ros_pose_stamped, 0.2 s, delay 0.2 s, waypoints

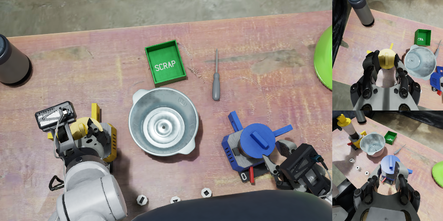R 271 -210 226, 71 53 -46, 60 -80 -1, 35. L 360 198 236, 68 20 -70, 29 -96 0, 37. Camera 194 27 1082, 22 -2 -98, -9 -100 0
right_pose: {position: {x: 0.2709, y: -0.2102, z: 0.2260}, orientation: {x: -0.811, y: -0.265, z: -0.494, w: 0.168}}
right_gripper: {position: 0.0353}
left_pose: {position: {x: 0.3600, y: 0.1982, z: 0.2356}, orientation: {x: -0.913, y: -0.137, z: -0.380, w: 0.055}}
left_gripper: {position: 0.0367}

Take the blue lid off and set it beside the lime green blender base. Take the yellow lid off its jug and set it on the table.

right_pose: {position: {x: 0.2819, y: -0.2125, z: 0.2258}, orientation: {x: -0.806, y: -0.271, z: -0.498, w: 0.170}}
right_gripper: {position: 0.0362}
left_pose: {position: {x: 0.3440, y: 0.1968, z: 0.2339}, orientation: {x: -0.914, y: -0.135, z: -0.378, w: 0.051}}
left_gripper: {position: 0.0378}
